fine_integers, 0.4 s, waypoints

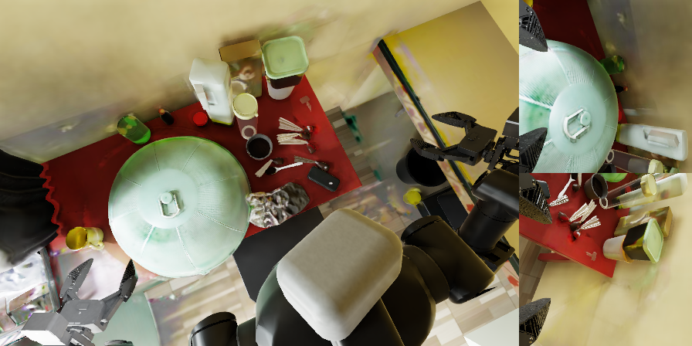R 269 -453 295, 76 29 -59, 36 -93 1, 92. L 274 446 301, 74 -30 -60, -42 -91 -6, 92. Camera 207 68 958, 18 -8 -98, -40 -92 0
26897,-45273,29549,-26202,-4943,-13412,9240,27358,44582,30117,26204,-6142,13307,9240

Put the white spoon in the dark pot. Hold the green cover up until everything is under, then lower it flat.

26897,-45273,29549,-26202,-4943,-13412,9240,31468,43224,30628,26670,-11519,10292,9240
